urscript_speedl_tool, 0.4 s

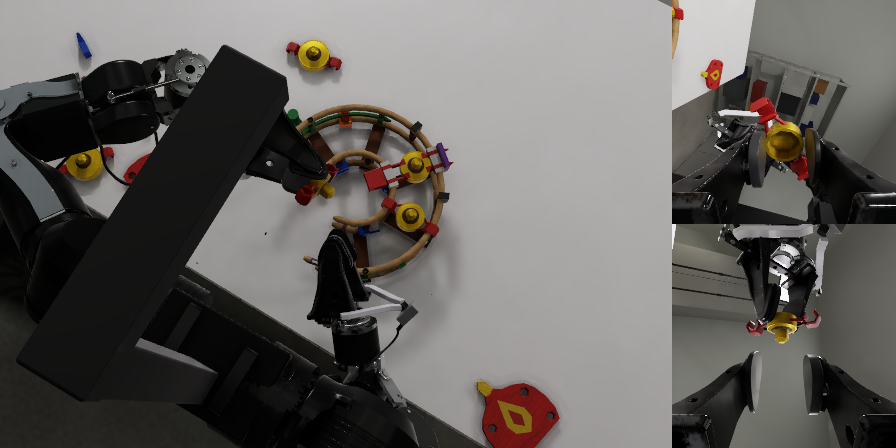R -1 933 179, -8 -35 93, -18 -92 -36, 37. L -27 915 251, 80 7 -59, 22 -96 18, 36. Camera 1193, 0 98 21, 100 0 0

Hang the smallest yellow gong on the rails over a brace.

speedl(in_tool([0.000, -0.002, 0.078, -0.02, -0.04, -0.04]), a=5) # right
rq_move(140) # right
speedl(in_tool([-0.001, -0.001, 0.000, 0.00, 0.00, 0.00]), a=5) # left
rq_move(255) # left
